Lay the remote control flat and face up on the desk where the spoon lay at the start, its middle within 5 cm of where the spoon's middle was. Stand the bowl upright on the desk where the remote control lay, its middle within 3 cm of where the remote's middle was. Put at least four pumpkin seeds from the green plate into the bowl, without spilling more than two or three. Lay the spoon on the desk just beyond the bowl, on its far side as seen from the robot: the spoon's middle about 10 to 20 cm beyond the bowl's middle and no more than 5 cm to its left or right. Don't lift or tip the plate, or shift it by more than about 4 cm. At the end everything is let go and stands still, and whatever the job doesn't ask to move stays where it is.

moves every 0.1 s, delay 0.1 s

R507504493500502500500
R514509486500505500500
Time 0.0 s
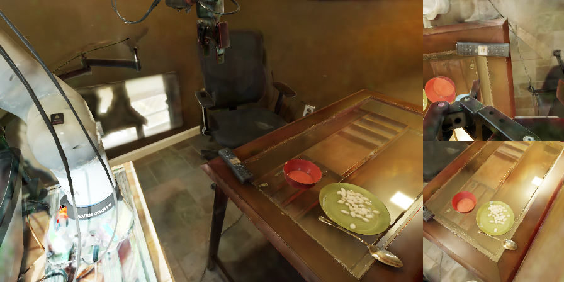C536 R501554422503600495456506589083e411477344

R524514477500508500500
R531518471501510500500
R533519470500511500500
R534520469500511499495
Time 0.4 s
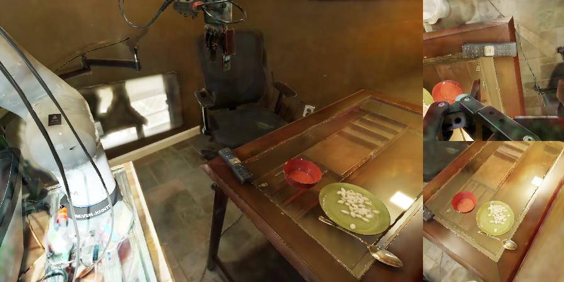C536 R507558416501600496462505593083e412477345

R534520469500510499495
R535520469500511499500
R527515476499508499500
R527514476499509499500
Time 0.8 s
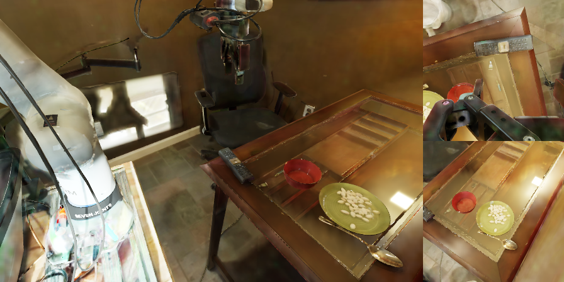C536 R516564407500600496472504596078e416477346

R528515475499509499500
R532517471499511498500
R526514476499509499500
R527515475499509499500
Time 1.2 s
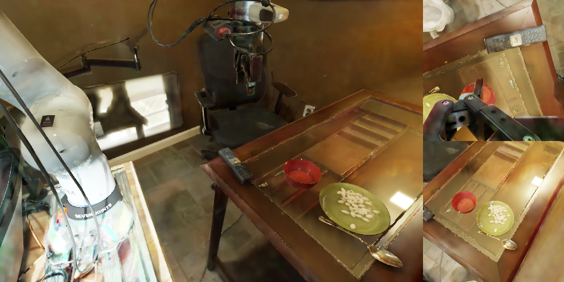C536 R524568399500600497481503598078e420476348

R529516474499510499500
R533517471499511499500
R528513476499509499500
R529514476499509499495
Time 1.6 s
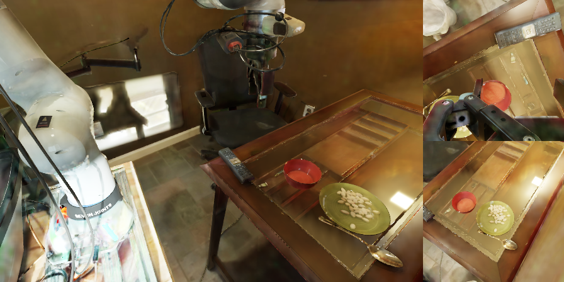C536 R531574392500600497490503599078e424476349

R532513475499510499495
R536514472499511499495
R531511477499509499500
R533512476499509499500
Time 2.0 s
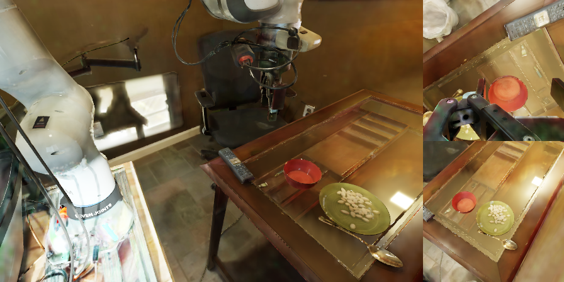C536 R538579384499600498499502600072e430476350

R534513475499510499500
R538515471499511499500
R532512476499509500500
R533513476499509500500
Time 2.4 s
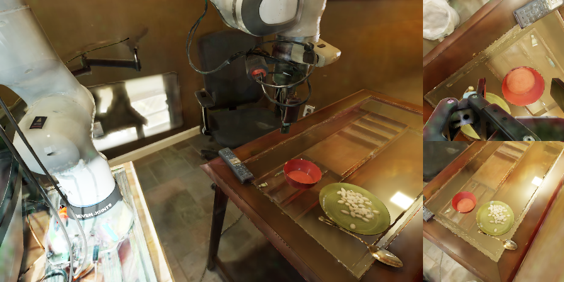C536 R546583376500600499508501600072e436477351

R535513475499510500500
R538515472499511499500
R532512478499509500500
R533513477499509500494
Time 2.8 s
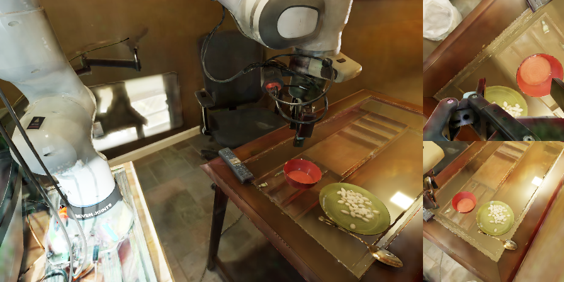C536 R553588369499600498517502599072e444478351

R535514476500510500494
R538516473500511499500
R532513478500509500500
R533514478501510500500
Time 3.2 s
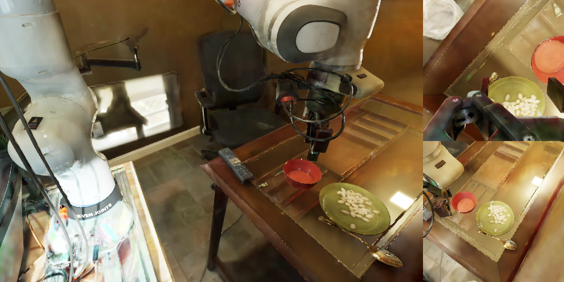C536 R561593360499600498525502597065e452480352

R535514478501511500500
R539516475502512499500
R533513481501510499500
R534514480501510500500
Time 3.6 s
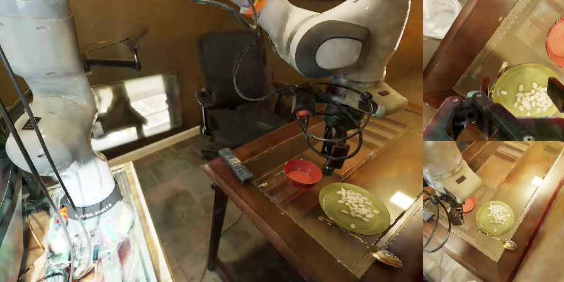C536 R569597353499600498534502594065e460483351

R535515479502511500500
R539516475502512499500
R533513479502510499500
R534516478501510500495
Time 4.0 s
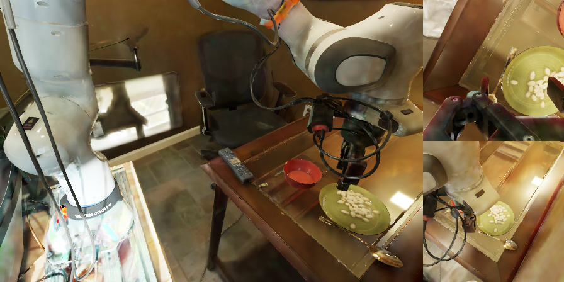C536 R576602345499600498542502591065e468488351

R536517478501511500495
R539520476501512499500
R532516480501509500500
R532520480501509500500
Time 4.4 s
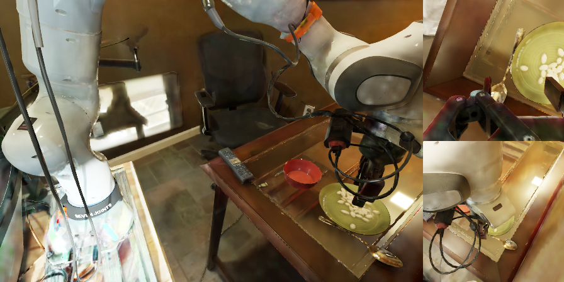C536 R584607338499600499551502586060e476493350

R533522480502510500500
R535526478502511499500
R530521482501509500500
R527524484501507500500
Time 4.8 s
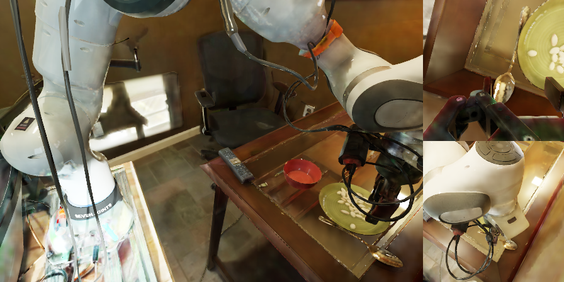C536 R591614332499600499557501582060e483500348

R524523489501506499500
R521522491501506499500
R519520492501505499500
R517517493501505499500
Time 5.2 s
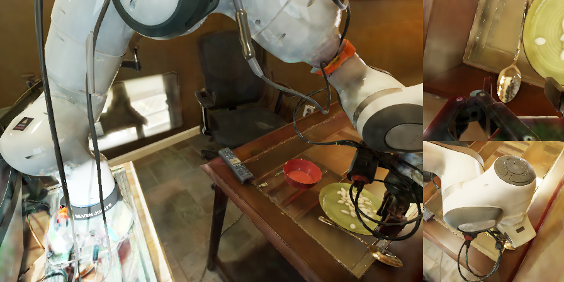C536 R595622328499600499561501579060e489506347

R515511495501504499500
R513509497501503499500
R511507498501503499500
R510507499
